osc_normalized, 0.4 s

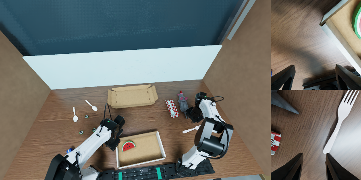R 284 -405 103, 2 -4 -100, -90 -43 0, 32. L 167 172 105, -3 23 -97, -59 -79 -16, 59. Camera -45 9 872, 65 -4 -76, -8 -100 -2

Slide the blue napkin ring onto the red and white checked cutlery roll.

[-0.157, -0.063, -0.202, -0.003, 0.011, -0.231, 0.30, -0.001, 0.142, -0.004, 0.017, 0.058, 0.375, -0.70]
